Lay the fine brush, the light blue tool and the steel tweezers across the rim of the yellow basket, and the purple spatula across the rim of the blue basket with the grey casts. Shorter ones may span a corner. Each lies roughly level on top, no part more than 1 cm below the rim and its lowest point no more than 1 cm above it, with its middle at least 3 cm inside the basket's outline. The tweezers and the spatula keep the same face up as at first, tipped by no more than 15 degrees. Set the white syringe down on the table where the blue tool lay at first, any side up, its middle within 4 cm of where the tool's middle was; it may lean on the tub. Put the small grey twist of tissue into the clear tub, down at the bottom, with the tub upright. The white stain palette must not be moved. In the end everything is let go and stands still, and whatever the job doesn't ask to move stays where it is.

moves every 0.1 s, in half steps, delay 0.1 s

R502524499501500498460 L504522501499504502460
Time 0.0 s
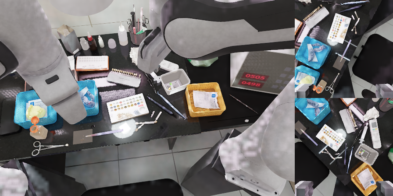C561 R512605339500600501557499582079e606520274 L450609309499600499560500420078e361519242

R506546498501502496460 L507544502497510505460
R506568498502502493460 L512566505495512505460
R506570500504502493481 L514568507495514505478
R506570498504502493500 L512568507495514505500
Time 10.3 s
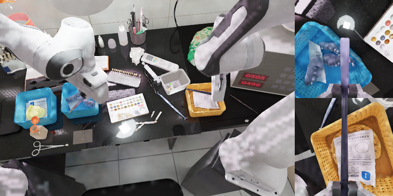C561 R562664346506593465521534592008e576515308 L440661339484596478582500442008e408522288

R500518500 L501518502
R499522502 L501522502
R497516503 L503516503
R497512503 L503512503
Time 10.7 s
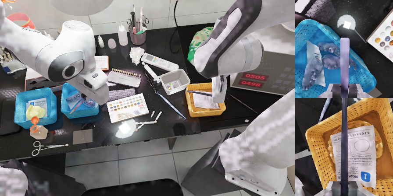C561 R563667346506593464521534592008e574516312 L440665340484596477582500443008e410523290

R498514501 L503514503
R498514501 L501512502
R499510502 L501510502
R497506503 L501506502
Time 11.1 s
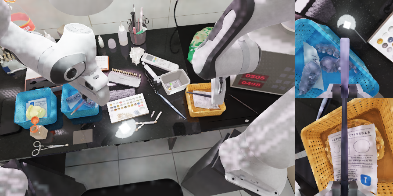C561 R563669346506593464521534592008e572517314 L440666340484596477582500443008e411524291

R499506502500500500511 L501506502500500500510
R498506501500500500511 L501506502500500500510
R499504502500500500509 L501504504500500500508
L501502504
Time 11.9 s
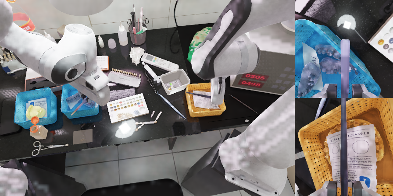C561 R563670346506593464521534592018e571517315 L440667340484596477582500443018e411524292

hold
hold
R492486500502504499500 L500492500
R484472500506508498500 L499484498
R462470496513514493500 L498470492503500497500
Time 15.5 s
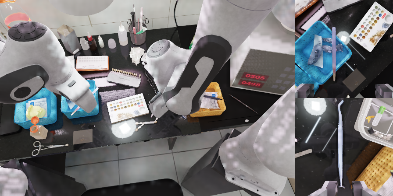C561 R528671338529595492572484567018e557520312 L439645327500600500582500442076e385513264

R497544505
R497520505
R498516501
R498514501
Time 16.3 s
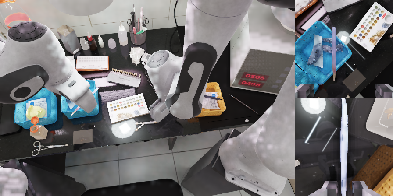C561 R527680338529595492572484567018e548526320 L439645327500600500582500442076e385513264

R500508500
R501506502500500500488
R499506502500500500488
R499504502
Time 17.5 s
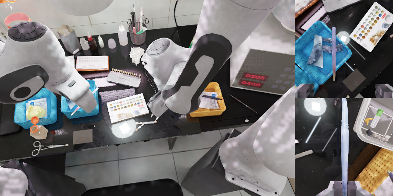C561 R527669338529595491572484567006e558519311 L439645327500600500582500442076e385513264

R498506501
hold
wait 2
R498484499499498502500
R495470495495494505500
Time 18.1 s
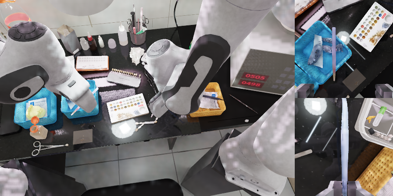C561 R527670338529595491572485568006e558519311 L439645327500600500582500442076e385513264

R495464489488488511500
R495474483482484517500
R512486489478482518500
R526488497478482518500
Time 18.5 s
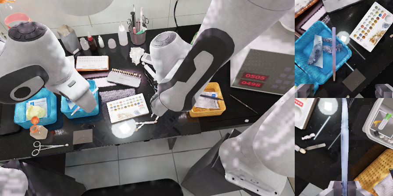C561 R526664336520597483564500577006e564516305 L439645327500600500582500442076e385513264

R551488505479482516500
R564490508479484516500
R549494506486490510500
R549496504488490509500
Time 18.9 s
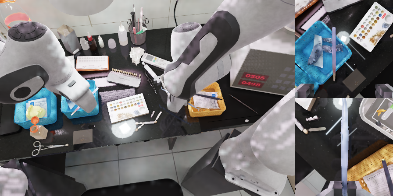C561 R536662337513595473555515582006e569515303 L439645327500600500582500442076e385513264

R556496500487486507500
R567496503486490508500
R561502503487490507500
R547508498489490507500
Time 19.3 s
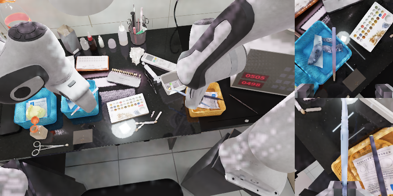C561 R548662338510593465547526584006e573514303 L439645327500600500582500442076e385513264

R544512495489492505500
R537510499491494504500
R521506501494494502500
R508510500
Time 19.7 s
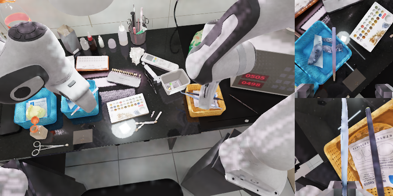C561 R556664337509591459542534584006e574515306 L439645327500600500582500442076e385513264

R502516499
R500520500
R498516501
R496512501
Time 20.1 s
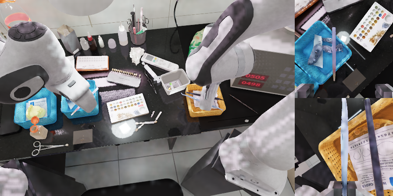C561 R557667337510591459541534585006e572516309 L439645327500600500582500442076e385513264

R498514501
R498512501
R498508499
R498504499
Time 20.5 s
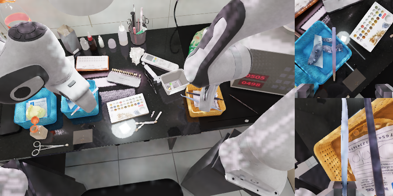C561 R557669337510591459541534585005e570517312 L439645327500600500582500442076e385513264

R498504499501500502514
R500506500501500502511
R499504498500500500507
hold
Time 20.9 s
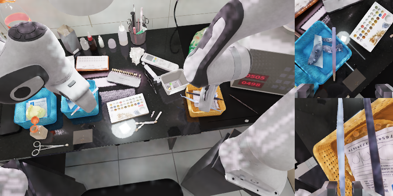C561 R557669337509591459541534585018e569517313 L439645327500600500582500442076e385513264

hold
hold
hold
hold
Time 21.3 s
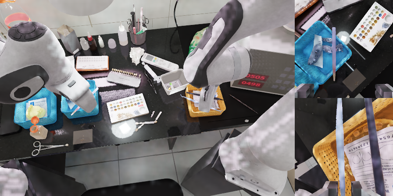C561 R556670337509591459541534585016e569517313 L439645327500600500582500442076e385513264

hold
hold
hold
R494478502500498500500
R489458505502494501500
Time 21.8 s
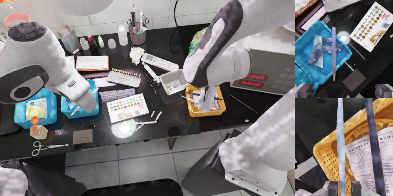C561 R556669337509591459540534585016e570517312 L439645327500600500582500442076e385513264

R464458505507482502500
R449476501509472504500
R435500498511466503506
R435506505512468505506
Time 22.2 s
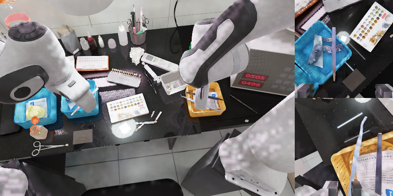C561 R548662338513593466525530592017e573515303 L439645327500600500582500442076e385513264

R439512505510468506505
R439514504508466506500
R438514502508466508500
R440514499508468508500
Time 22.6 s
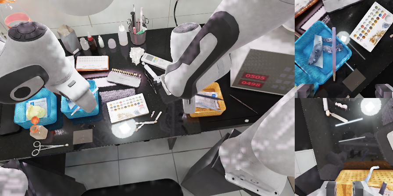C561 R534664338516596476500524597020e567516305 L439645327500600500582500442076e385513264

R442514499507468511500
R443514496507466511500
R445514496507466511500
R447514493506466509500
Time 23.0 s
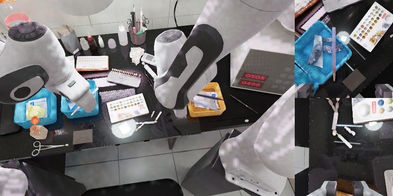C561 R522666337513598485473518595020e561517307 L439645327500600500582500442076e385513264

R468508498503482505500
R475508500502484506500
R473508499502478508500
R466510496502480508500
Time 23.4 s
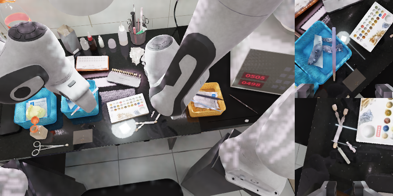C561 R514667336510599490456514589020e557519309 L439645327500600500582500442076e385513264

R481508499501488504500
R488506501501490504500
R485506500501488504500
R483506498501490504500
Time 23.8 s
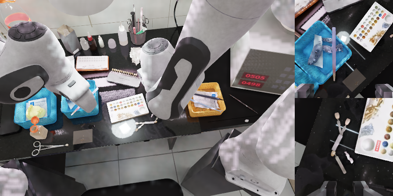C561 R510668335508599492447511584020e554520310 L439645327500600500582500442076e385513264

R485506500501490502500
R487506499501490504500
R485506498501490504500
R487506499499492504500
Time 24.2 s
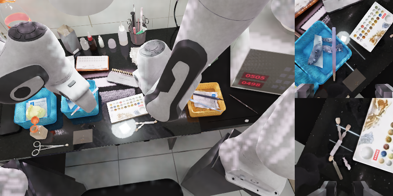C561 R507669335506600493441509580020e553520311 L439645327500600500582500442076e385513264

R494504502
R499504502
hold
hold
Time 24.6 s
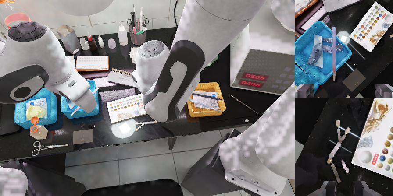C561 R506669335505600493439509578020e552521311 L439645327500600500582500442076e385513264

hold
hold
hold
hold
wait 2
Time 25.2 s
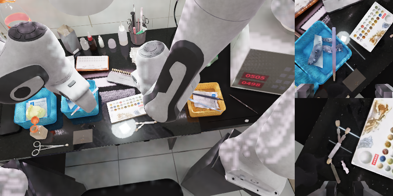C561 R505669335505600493439509578020e551522312 L439645327500600500582500442076e385513264

hold
R500528500499500498500
R499556498497500497500
R500560500
R497540503
R499514502
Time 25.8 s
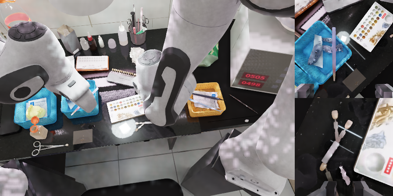C561 R506680335506599491439511578020e543527319 L439645327500600500582500442076e385513264

R499512498
R500510500
R501508502
R500504500
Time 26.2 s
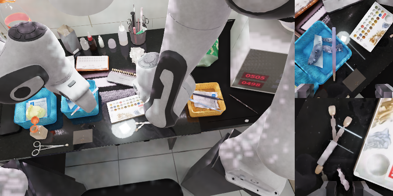C561 R505682335506599491439511578020e541529320 L439645327500600500582500442076e385513264

R500504500
hold
R500504500
R500504500502500499485
R500506500502500499485
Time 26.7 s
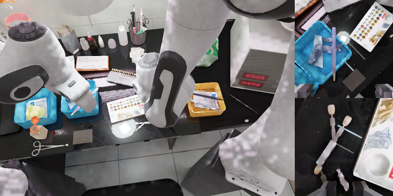C561 R505682335506599491439511578015e541529320 L439645327500600500582500442076e385513264

R501504498
R501504498
R501504498
R501504498
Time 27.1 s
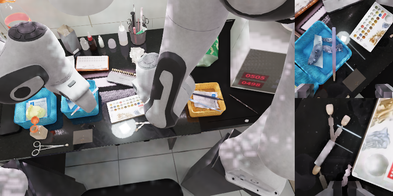C561 R505682335506599492439510578006e541529319 L439645327500600500582500442076e385513264

R501486498
R501468498
R501442498
R504430499
R503456497
R503488497
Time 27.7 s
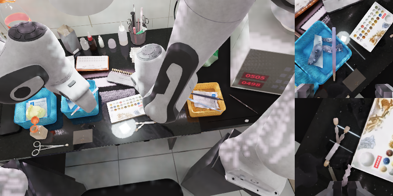C561 R505671335506600492439510578006e549523314 L439645327500600500582500442076e385513264

R503506497
hold
hold
hold
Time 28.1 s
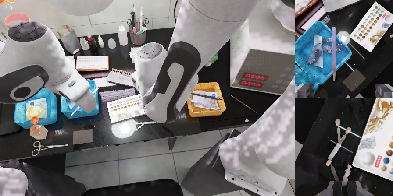C561 R505671335506599492439510578006e550522313 L439645327500600500582500442076e385513264

hold
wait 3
R503488503500506500500
R506474507500512500500
R512474515501524502500
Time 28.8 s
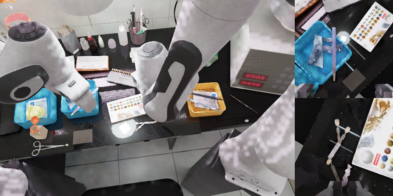C561 R506670335506599492441510580006e551521312 L439645327500600500582500442076e385513264

R515482519501534502500
R518494522501538502500
R516494523502538501500
R516494521502538501500
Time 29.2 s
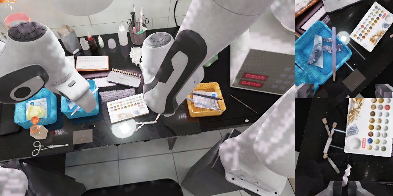C561 R509666340503600491463509592006e556519310 L439645327500600500582500442076e385513264

R516496521502538501500
R516496523502538501500
R516496523504538501500
R516498521504538499500
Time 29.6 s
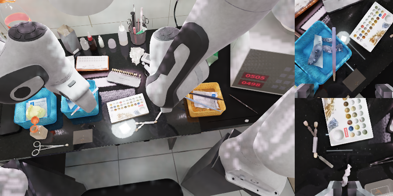C561 R513665344501600493491507599006e558519310 L439645327500600500582500442076e385513264

R516498521502536499500
R516498521502536499500
R516498523502538501500
R516498523504538501500
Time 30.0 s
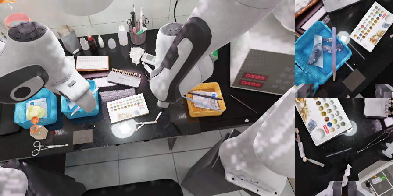C561 R516664349499600494519506598006e559518310 L439645327500600500582500442076e385513264

R516498523504538499500
R516498523502538499500
R516498521502536499500
R516498523502538499500
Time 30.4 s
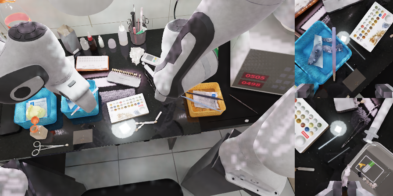C561 R520664354498600497547504588006e560518311 L439645327500600500582500442076e385513264

R516498523502538499500
R514500523503536497500
R514502523503536497500
R514504523501538498500
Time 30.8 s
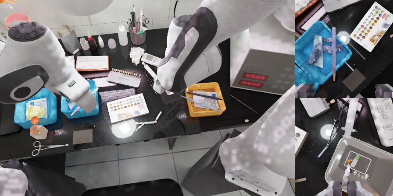C561 R524664359499600498570502572006e561518312 L439645327500600500582500442076e385513264

R517506525502538499500
R515514525502538499500
R514524523501536498500
R506538515501520498500
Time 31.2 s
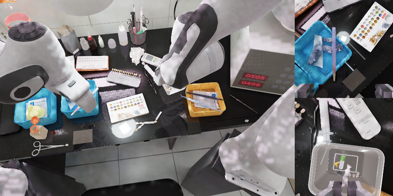C561 R528665363499600500587501549006e560519314 L439645327500600500582500442076e385513264

R500542506
R498538501
R499530502
R497522505
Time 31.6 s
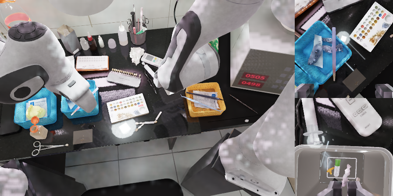C561 R528672364500600500590499544006e554523321 L439645327500600500582500442076e385513264

R496520501
R498518501
R501514502
R499514502
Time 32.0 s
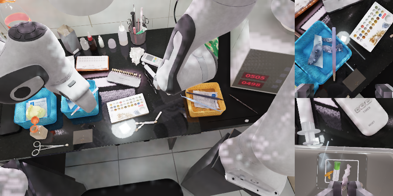C561 R528676364500600500590500544006e552526324 L439645327500600500582500442076e385513264

R499514502
R498514501
R501510502500500500511
R499506502500500500511
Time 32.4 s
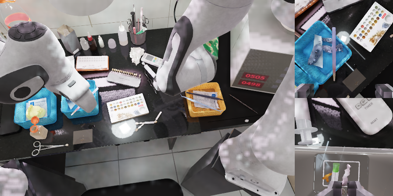C561 R528678364500600500590500544007e551527326 L439645327500600500582500442076e385513264

R499504502501500502509
R498504501
hold
hold
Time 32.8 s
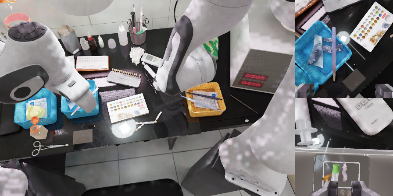C561 R528678365500600500590500544016e551528327 L439645327500600500582500442076e385513264

hold
hold
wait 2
R501480502
R501460502
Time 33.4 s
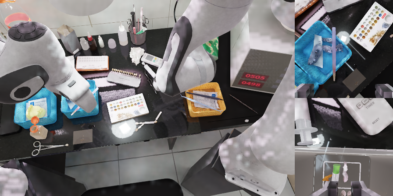C561 R528678365500600501590500544016e552526325 L439645327500600500582500442076e385513264

R489430505494498500500
R478418510490496501500
R460442527485492500500
R449476536481490499500
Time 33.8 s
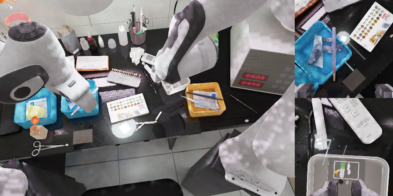C561 R524665367499600496589503546016e557521318 L439645327500600500582500442076e385513264

R453500533481490499500
R449502536482490501517
R455500532482490501517
R453504533484490500509
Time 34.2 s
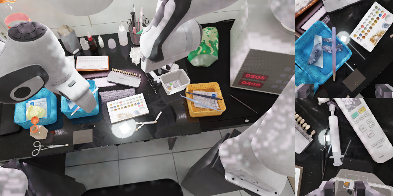C561 R514664374500599483585509552029e555523321 L439645327500600500582500442076e385513264

R472504520490494501500
R483508513492496500500
R484510510492494500500
R479512516492496500500
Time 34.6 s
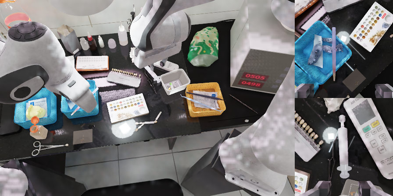C561 R507666379500597475581514556034e551527327 L439645327500600500582500442076e385513264

R483510513494498500500
R490504509496496499500
R489504507
R492506508496498499500
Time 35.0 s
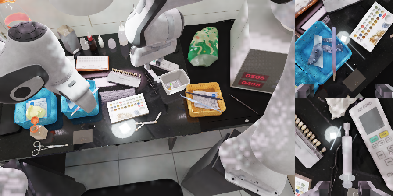C561 R504667381501596472580516557034e548530330 L439645327500600500582500442076e385513264

R491506506
R490504509496498499500
R493502506
hold
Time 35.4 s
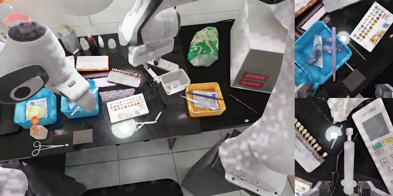C561 R502669382501595470580517558034e547532332 L439645327500600500582500442076e385513264

hold
R504498499
R502498499
R502498499
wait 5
R502524499
R502550499
R499560502
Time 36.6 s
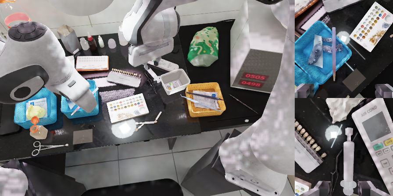C561 R503671382502595469580517558034e546533333 L439645327500600500582500442076e385513264

R495548503
R495524503
R496516501
R496514501501500502492
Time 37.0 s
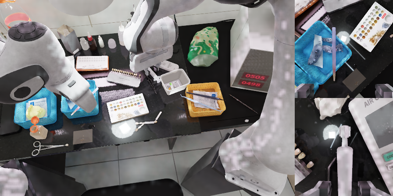C561 R503679382502595470580517558034e543538337 L439645327500600500582500442076e385513264

R496510501501500502492
R499506502498500501488
R499504502498500501490
R497502503500500500494
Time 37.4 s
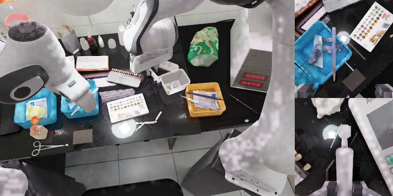C561 R503680382502595469580517558018e542539337 L439645327500600500582500442076e385513264

R496502501501500502495
R498486501500500500495
R500470500500500500505
R500444500
